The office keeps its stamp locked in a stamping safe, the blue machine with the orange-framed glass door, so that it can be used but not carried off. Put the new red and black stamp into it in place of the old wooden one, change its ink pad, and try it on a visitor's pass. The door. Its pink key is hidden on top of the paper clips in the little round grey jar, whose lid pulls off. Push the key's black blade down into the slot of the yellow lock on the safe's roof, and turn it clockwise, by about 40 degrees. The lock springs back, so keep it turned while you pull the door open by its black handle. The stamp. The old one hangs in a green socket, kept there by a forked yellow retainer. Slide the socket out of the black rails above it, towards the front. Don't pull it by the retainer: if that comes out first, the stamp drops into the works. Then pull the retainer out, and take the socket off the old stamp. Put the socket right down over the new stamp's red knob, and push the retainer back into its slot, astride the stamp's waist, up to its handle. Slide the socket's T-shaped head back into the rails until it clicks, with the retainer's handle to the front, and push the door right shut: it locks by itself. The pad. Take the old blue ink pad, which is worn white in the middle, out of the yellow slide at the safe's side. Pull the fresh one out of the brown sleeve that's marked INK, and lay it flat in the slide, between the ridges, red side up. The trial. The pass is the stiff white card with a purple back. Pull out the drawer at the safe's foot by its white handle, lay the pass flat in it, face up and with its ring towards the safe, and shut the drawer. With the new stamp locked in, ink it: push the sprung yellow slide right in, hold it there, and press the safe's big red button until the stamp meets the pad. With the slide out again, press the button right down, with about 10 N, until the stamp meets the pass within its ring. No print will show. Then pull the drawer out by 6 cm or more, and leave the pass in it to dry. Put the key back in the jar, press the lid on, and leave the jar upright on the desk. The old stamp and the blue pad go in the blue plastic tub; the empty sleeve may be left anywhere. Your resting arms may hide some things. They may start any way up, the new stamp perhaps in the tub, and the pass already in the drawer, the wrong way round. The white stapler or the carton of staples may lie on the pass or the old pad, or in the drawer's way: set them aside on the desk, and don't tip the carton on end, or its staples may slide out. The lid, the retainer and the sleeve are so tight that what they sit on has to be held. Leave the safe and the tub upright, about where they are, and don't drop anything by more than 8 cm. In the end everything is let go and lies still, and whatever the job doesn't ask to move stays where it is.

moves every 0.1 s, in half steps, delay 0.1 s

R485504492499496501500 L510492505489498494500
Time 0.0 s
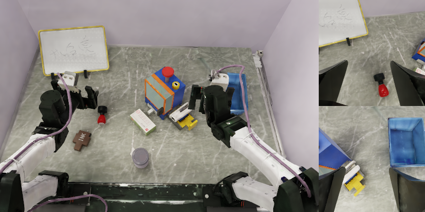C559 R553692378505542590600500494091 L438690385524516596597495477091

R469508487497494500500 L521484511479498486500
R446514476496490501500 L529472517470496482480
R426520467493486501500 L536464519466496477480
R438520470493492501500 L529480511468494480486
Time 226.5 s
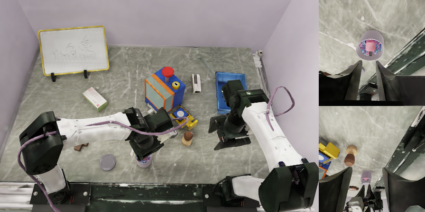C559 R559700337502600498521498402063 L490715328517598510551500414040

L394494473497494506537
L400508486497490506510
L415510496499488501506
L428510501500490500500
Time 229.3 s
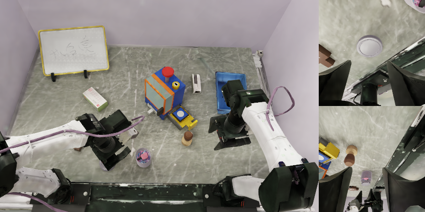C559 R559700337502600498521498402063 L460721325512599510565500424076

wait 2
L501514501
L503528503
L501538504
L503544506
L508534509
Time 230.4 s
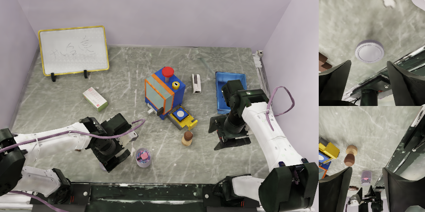C559 R559700337502600498521498402063 L460727325511599510565500424076

L508524509
L508522509
L507522507
L507522507
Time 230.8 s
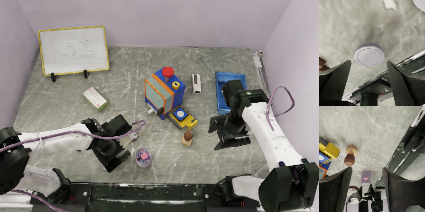C559 R559700337502600498521498402063 L460729326511599510565500424076

L507520507
L505516506
L505512506
L504510504
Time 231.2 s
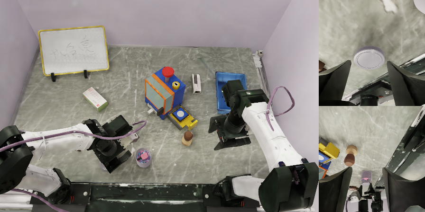C559 R559700337502600498521498402063 L460731326512599510565500424076

L503510503
L503510503
L501508501
L503506503
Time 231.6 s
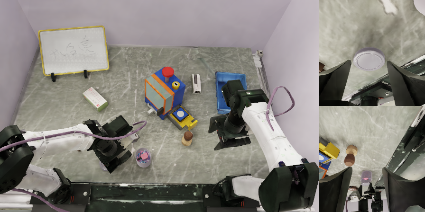C559 R559700337502600498521498402063 L461732326512599510565500424076

hold
hold
hold
hold
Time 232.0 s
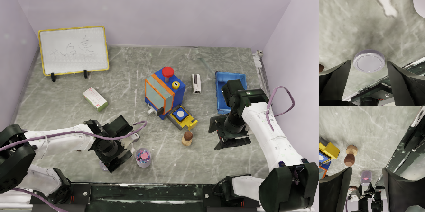C559 R559700337502600498521498402063 L461732327512599511565500424076

hold
L497500500500498500474
L497498500500498500474
L499498499500498500481
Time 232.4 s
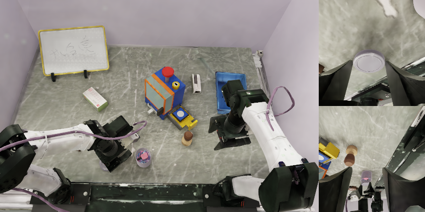C559 R559700337502600498521498402063 L461732327512599510565500424064

L499498499500500500487
L499498499500500500487
L499498499500500500487
L499492499
L499486499
L499474499
L500464500
L508442500
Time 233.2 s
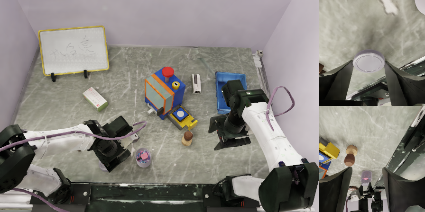C559 R559700337502600498521498402063 L460732326511599510565500424064

L518422502
L548410494502504496490
L574406481500508497490
L586422476500504500490
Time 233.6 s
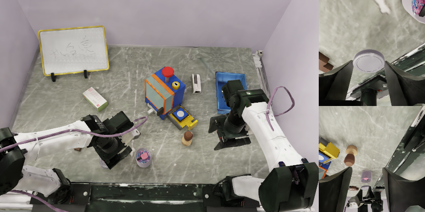C559 R559700337502600498521498402063 L464722326513599511564500423064

L577442481
L557462488497490506490
L534474496498488507490
L533480500501490504490
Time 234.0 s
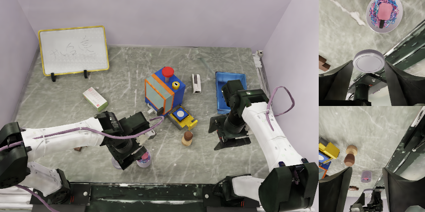C559 R559700337502600498521498402063 L477714323514599509562498422064

L533486500503492503490
L535488500
L535488500
L532488503
